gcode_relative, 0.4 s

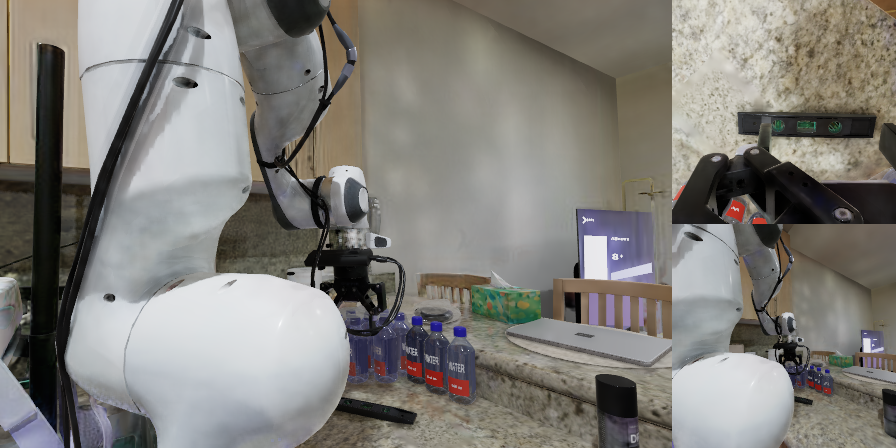R 406 280 212, 1 -3 -100, -46 89 -3, 80. Camera -79 -286 417, 62 79 3, 79 -62 -3

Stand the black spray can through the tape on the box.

G91 G1 X49.8 Y-94.2 Z13.5 A-0.1 B0.0 C0.2 S80.3
